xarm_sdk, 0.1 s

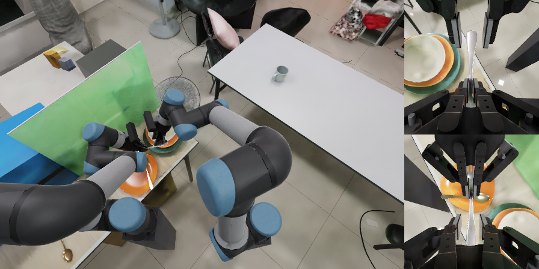R 347 205 284, -17 38 -91, 92 39 -1, 28. L 322 266 243, 20 -46 -87, -92 -40 0, 7. Camera -143 -17 1229, 49 1 -87, 3 -100 1
right.set_servo_cartesian([347.2, 205.3, 283.8, -179.5, -24.8, 112.7])
right.set_gripper_position(276)
left.set_servo_cartesian([322.3, 266.4, 242.8, -180.0, -29.7, -66.7])
left.set_gripper_position(70)

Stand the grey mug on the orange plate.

right.set_servo_cartesian([379.8, 200.2, 280.7, -179.8, -23.5, 108.3])
right.set_gripper_position(275)
left.set_servo_cartesian([322.1, 266.4, 242.8, -180.0, -29.7, -66.8])
left.set_gripper_position(0)
